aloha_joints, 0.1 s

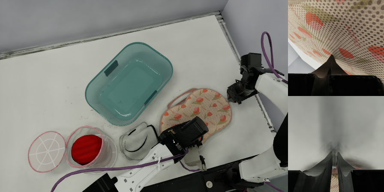R joints -20 105 62 -40 15 57, 298 -436 18, 3 -29 -96, -98 -18 2, 9. L joints -69 130 94 -19 5 107, 233 -219 38, 15 -56 -82, -1 83 -56, 0. Camera 141 -3 792, 32 -8 -94, -25 -97 0
[-1.208, 2.261, 1.637, -0.326, 0.083, 1.871, 0.00, -0.354, 1.837, 1.087, -0.700, 0.255, 1.002, 0.10]

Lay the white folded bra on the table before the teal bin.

[-1.210, 2.283, 1.621, -0.380, 0.092, 1.862, 0.00, -0.280, 1.912, 1.180, -0.629, 0.191, 0.691, 0.00]
